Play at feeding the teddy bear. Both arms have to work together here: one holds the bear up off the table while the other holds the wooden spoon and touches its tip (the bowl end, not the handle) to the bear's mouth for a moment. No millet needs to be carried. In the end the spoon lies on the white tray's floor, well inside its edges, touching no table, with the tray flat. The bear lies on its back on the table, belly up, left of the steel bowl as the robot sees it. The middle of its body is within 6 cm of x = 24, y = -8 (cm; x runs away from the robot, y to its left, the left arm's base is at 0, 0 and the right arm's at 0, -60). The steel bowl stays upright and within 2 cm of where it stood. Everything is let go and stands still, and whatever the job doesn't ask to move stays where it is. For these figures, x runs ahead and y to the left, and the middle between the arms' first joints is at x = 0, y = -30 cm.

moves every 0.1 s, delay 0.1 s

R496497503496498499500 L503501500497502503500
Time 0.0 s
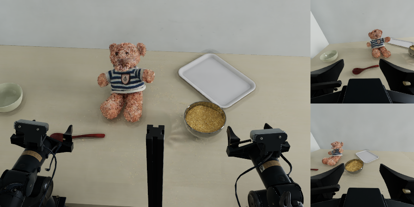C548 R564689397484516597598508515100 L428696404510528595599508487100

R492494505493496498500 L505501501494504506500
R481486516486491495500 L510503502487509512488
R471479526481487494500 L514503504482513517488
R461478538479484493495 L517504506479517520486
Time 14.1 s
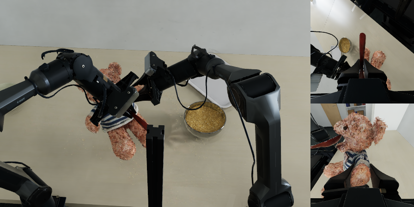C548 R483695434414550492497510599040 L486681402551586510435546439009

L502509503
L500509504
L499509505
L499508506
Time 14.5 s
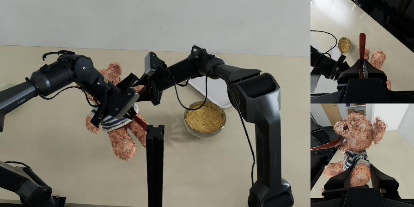C548 R483695434414550492497510599040 L486683402550586510435546439009

L499507506
L498506507
L498506507
L498506506
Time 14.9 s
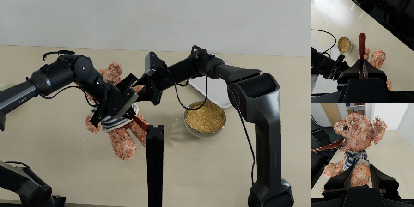C548 R483695434414550492497510599040 L485683403551586510435545439009

L499506505
L499505504
L500505504
L500505504
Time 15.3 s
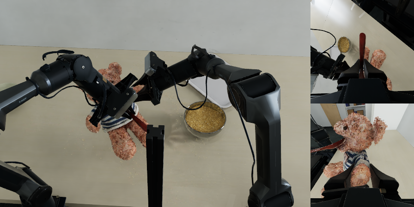C548 R483695434414550493497510599039 L485684403551586510435546440009

L500505504
L500505503
L500500500
R499499498 L500500500
R499499497
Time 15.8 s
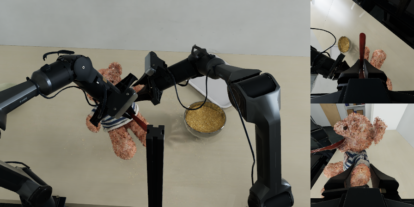C548 R483695435414550493498509600039 L485684404551585510435546439009

R499499497
R499499498
R500500498
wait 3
L504499495
L509498491
L518489486503501499500
L527481483506502497500
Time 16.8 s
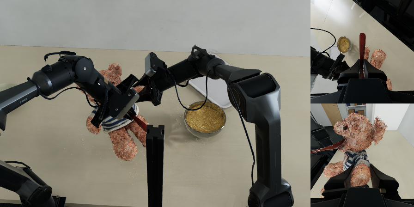C548 R483695433414550491495509599039 L486684403550586510435545438009

R497502503496504499490 L534463488510504493500
R495505505493506498490 L538449495513504490500
R491511504485509497490 L513460511509496495500
R486517503479511496490 L488478523503487502500
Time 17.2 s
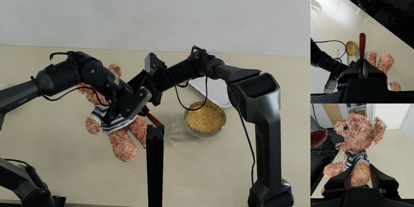C548 R483695432414549489497515599039 L496674400555582517437554445009

R483522503474513494490 L470503521496484508500
R482522503473514494490 L463517514492484511500
R482522503473515493490 L470518505492489508500
R483522502474515493490 L478516500493493506500
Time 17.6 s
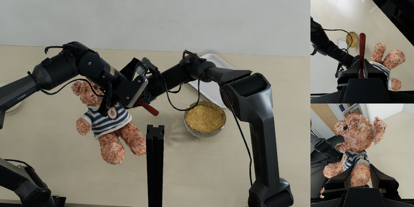C548 R478701430415550484509543590039 L488674408546586525444549433009

R483522502474515493490 L488509497496497503500
R483523502474515493490 L494503496
R483523502474515493490 L497500495
R483522501474516493490 L498499495
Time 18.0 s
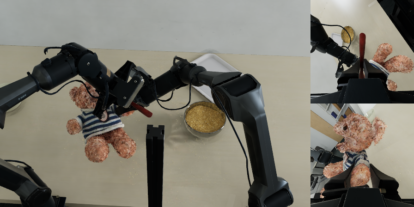C548 R473708428417552480525567570039 L484677408541588523446544428009

R483521501475516493490 L499499495
R483521501476515492490 L499499495
R485521502479513493490 L499499496
R487522503482512494490 L499499497
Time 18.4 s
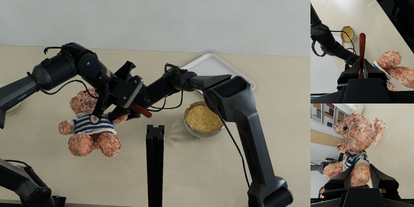C548 R468715425418552476540581542039 L484677408541588523446543428009

R490523504487510495490 L500498498
R492523506491508496490 L500498498
R494520507496506498490
R496517508499505499490
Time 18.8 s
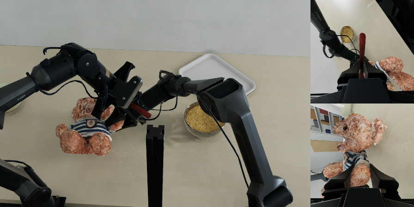C548 R465722423419553474547585524039 L483677408541589523446543428009

R497512508501503499490
R498510507502502499490
R499508506503502499490
R499505507503502499490
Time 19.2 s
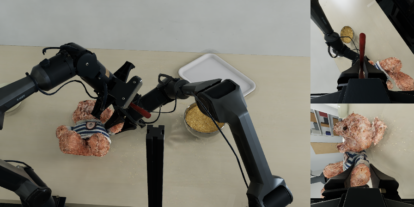C548 R465725424419552474548585521039 L483677408541588523445544428009

R499505506503502499490
R499505506503502499490
R499505506
R500504505
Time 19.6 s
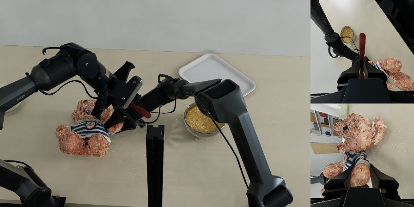C548 R464725424419553475548585522039 L483677408541588523446544428009

R500503503
R500502501
hold
R501502500
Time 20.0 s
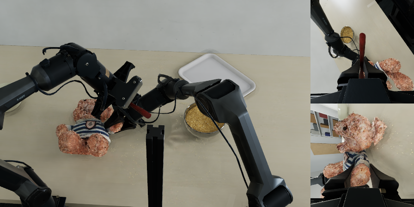C548 R464726425418553477549584523039 L483677408541588523446544428009

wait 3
R501501500499500500540
R501501500499500500540
R500501500499499500534
R500501499500499499514
hold
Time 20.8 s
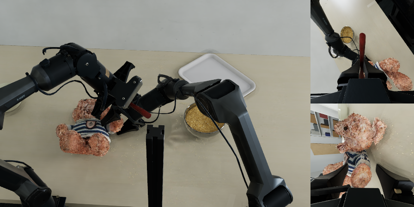C548 R464726425418553477548584523078 L483677408541588523446544428009

hold
hold
hold
hold
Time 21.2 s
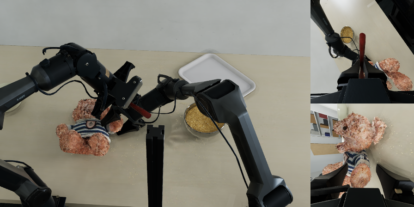C548 R464726425419553477549584523079 L483677408541588523446544428009

hold
R505496501
R510492503
R520483507498502500500
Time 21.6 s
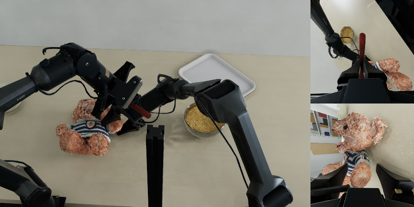C548 R464726425419554476549584523079 L483677408541588523446544428009

R530474512497504500500
R537471516493508498500
R538472518491511497500
R537477519486516495493
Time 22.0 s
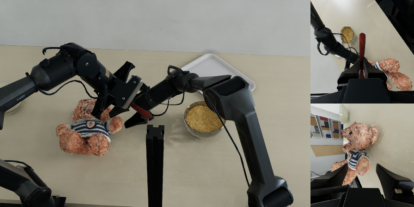C548 R473719429418553478551585517079 L483677408541588523446544428009

R535480519482520495493
R535482519479523494492
R535483519477525494495
R535485519477526494493 L497504508500497502500
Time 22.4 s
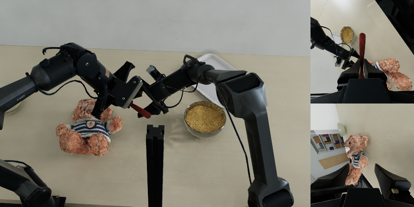C548 R483712436418555486556582489069 L483677408541588523446544428009

R535486518476527495495 L494509516499494504500
R535488516476527495493 L490520536498485508500
R535489515476527495495 L486529554497478511500
R536490515477528495494 L490535566496473510500
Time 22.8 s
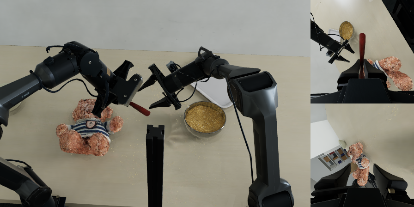C548 R494708442418558494553570453061 L481680413535591524450539423009

R536491514477528496500 L496536571496471508500
R537492513477529496493 L511537569496471503500
R537494512477529496495 L521538565496472500500
R537495511478529496493 L533538556496475496500
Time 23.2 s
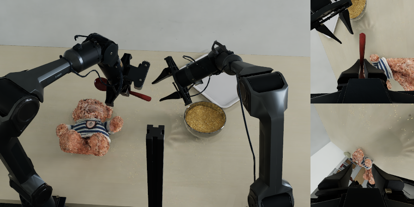C548 R505704446421562503538551423052 L481693434518595525473530408009

R536496510479528496495 L541537548497478494500
R532497508482525497495 L541531536497482493500
R528498506485522497500 L541526526498486492500
R520499504490517498500 L532518516499491494500
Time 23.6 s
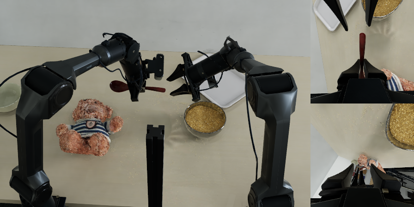C548 R515703448426566509515530406045 L491705448516596524498525403009

R515499503493512499500 L525512511499494495500
R510500502496508499500 L515506507500497497500
R507500502498505499500 L510503505
R505500501500503499500 L507502503
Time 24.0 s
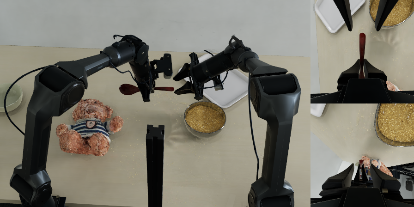C548 R518702449428568512505522403044 L497709451519595524505523403009

R504500501 L506501503
R504499501 L506501502
R504500501 L506501502
R503500501 L505501502
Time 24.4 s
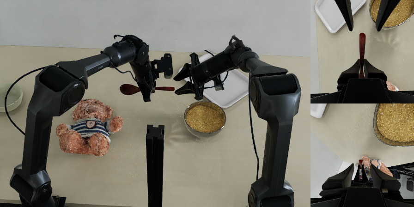C548 R519702449428569512504522403044 L498709451519595524505523403009

R502500501 L503501502
hold
hold
hold
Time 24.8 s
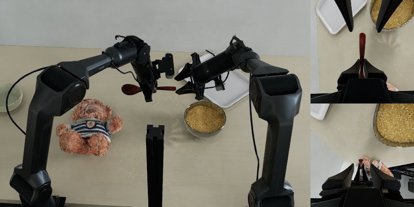C548 R520702449429569514503523403044 L499709451520595524506524403009

hold
R496503502500499500500
R491506505500498499500
R484512507500497498500
R478518510500497497500
R477519507499497498500
R480517506
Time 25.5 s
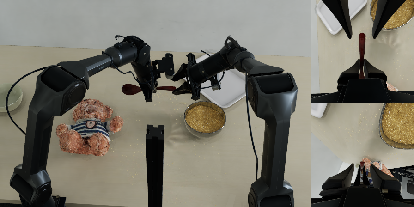C548 R516705451430570513506523403044 L499709452520595525506524403009

R486512504
R491509504
R493505503500500500495
R494503503500500500495
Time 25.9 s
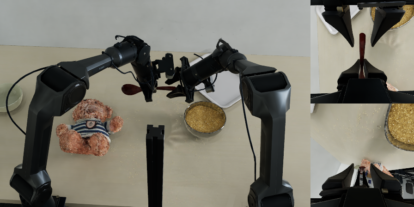C548 R512709451431571511507522403043 L499709452520595525506524403009

R495502502500500500492
R496502502500500501492
R496502502500499501492
R495502501500499501492
